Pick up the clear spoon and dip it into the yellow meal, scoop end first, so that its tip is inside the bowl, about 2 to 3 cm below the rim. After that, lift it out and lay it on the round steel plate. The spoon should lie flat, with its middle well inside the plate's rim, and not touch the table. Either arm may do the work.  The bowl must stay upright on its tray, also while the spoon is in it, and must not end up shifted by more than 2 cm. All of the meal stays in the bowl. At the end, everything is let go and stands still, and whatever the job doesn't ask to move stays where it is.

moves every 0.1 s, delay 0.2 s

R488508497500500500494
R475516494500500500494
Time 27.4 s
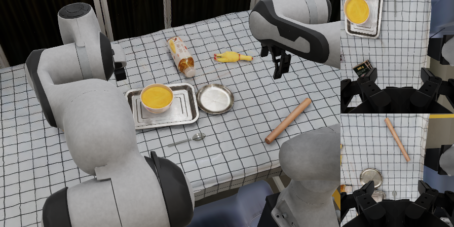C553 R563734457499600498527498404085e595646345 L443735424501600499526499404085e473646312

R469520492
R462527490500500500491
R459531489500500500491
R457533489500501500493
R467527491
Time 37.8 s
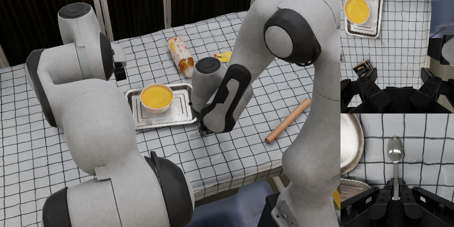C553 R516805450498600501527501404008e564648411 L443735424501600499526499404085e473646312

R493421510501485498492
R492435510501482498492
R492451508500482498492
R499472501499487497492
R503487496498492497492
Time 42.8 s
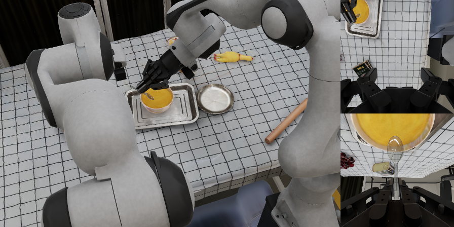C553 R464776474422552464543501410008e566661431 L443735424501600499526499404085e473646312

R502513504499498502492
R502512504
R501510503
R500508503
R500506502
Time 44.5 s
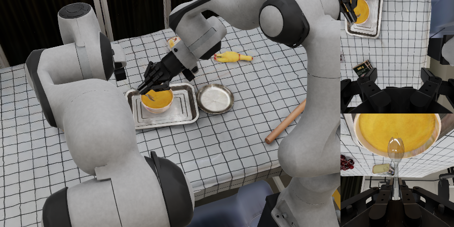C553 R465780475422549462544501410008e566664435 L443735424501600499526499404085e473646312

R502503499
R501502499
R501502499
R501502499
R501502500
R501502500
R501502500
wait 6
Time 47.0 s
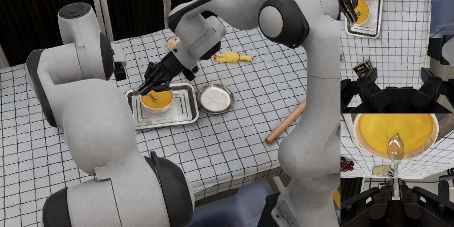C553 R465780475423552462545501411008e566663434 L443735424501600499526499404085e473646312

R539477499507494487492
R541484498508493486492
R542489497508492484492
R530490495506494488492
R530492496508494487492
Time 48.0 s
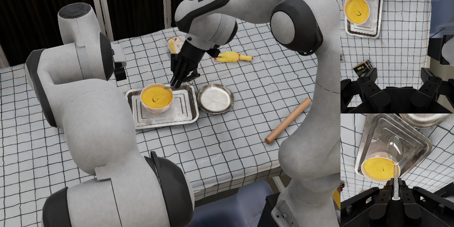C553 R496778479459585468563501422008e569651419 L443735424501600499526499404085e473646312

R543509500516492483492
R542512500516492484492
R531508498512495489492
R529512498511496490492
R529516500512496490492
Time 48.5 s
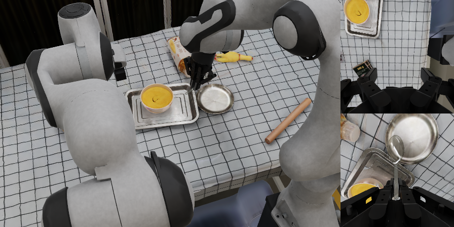C553 R511784481481596481572500431008e569648415 L443735424501600499526499404085e473646312

R528518500512496490492
R525525499509497493492
R521531499507498495492
R514533500504500497492
R508533500
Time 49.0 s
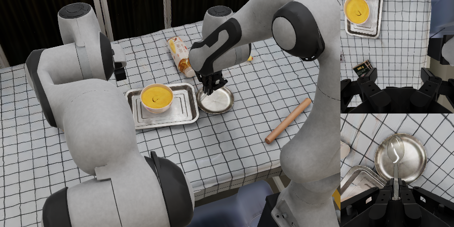C553 R522792482494600494578501437008e568649414 L443735424501600499526499404085e473646312

R502527501
R498521502
R496514502
R495509503
R495504504500502500526
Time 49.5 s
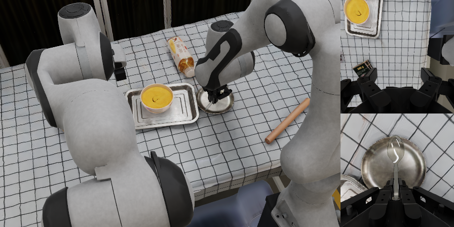C553 R527803481496600496579501438008e566652420 L443735424501600499526499404085e473646312

R495502504500502500526
R495501504500502500525
R495501504500502500516
R495500504500502500508
R495500504
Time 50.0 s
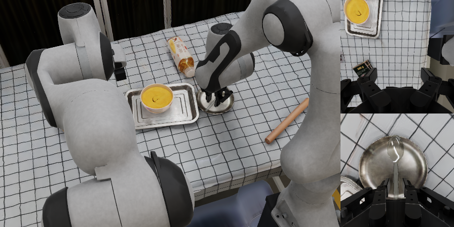C553 R527804481496600496579501438030e566653421 L443735424501600499526499404085e473646312

R496500504
R497500503
R499501502
hold
hold
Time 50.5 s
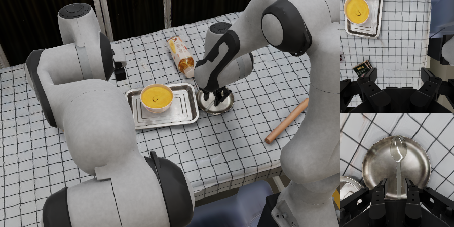C553 R525804482496600497578501437034e565653422 L443735424501600499526499404085e473646312

hold
R501489499499500500515
R500479499499500500515
R501459498499500500530
R501441497499500500521
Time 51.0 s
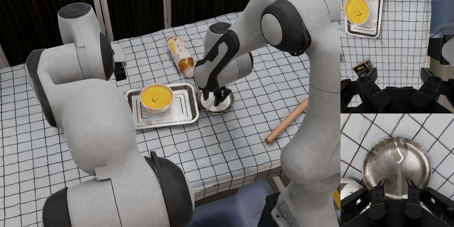C553 R525804483496600497577501437045e566653420 L443735424501600499526499404085e473646312

R501432495500500500532
R501431493500501501526
R502445490499501501522
R503460488498501501513
R503478487
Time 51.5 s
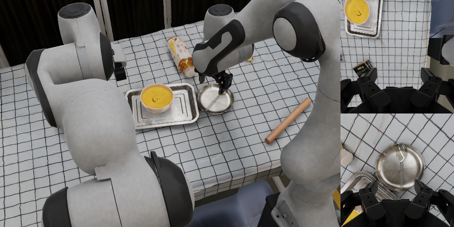C553 R525785485497600498577501437080e570647411 L443735424501600499526499404085e473646312

R503489487
R503496487
R502497488
R502497488
R502497488
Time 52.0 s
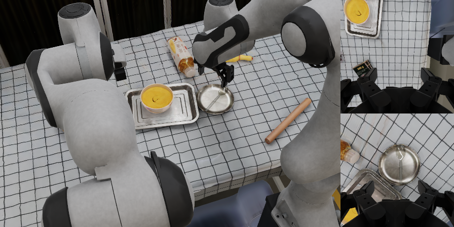C553 R525780485497600498577501437085e572644406 L443735424501600499526499404085e473646312

R503496490
R504496494
R504496497
R503497499
R501499500
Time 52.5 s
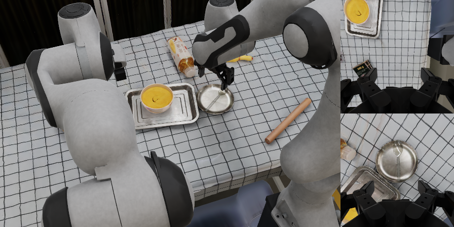C553 R525779482496600496576500435085e572644405 L443735424501600499526499404085e473646312

hold
R499502501
R498502501
R499502501
R499502501
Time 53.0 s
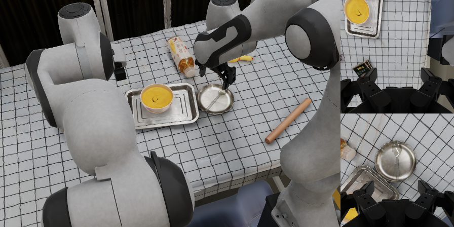C553 R526779481496600496577500436085e573643404 L443735424501600499526499404085e473646312

R499502501
R499502501
R499502501
R499502501
R499502501
R499501502
R499501502
R498500502
R498500502
R498499503
R498499503
R499500502
hold
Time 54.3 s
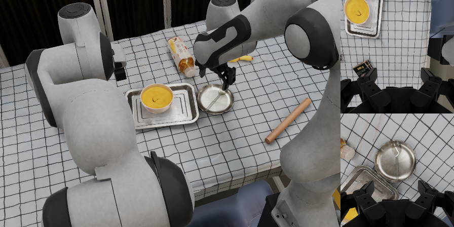C553 R525779482496600496577500436085e573643404 L443735424501600499526499404085e473646312

hold
hold
hold
hold
hold
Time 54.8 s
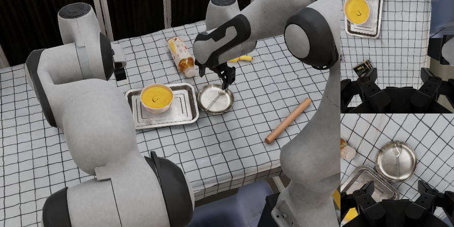C553 R525779482496600496577500436085e573643404 L443735424501600499526499404085e473646312

done
